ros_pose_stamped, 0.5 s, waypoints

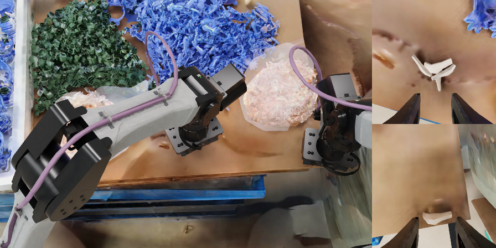R 236 -275 18, -1 0 -100, -18 -98 0, 33. L 267 -8 32, -2 1 -100, 45 -89 -2, 29. Camera -3 1 854, 36 0 -93, 1 -100 0
right_pose: {position: {x: 0.2357, y: -0.2754, z: 0.0184}, orientation: {x: 0.996, y: -0.090, z: -0.004, w: 0.001}}
right_gripper: {position: 0.0333}
left_pose: {position: {x: 0.2673, y: -0.0080, z: 0.0322}, orientation: {x: -0.972, y: -0.233, z: 0.006, w: 0.009}}
left_gripper: {position: 0.0290}

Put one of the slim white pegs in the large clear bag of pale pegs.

right_gripper: {position: 0.0324}
left_pose: {position: {x: 0.2676, y: -0.0101, z: 0.0136}, orientation: {x: -0.973, y: -0.231, z: 0.004, w: 0.006}}
left_gripper: {position: 0.0282}
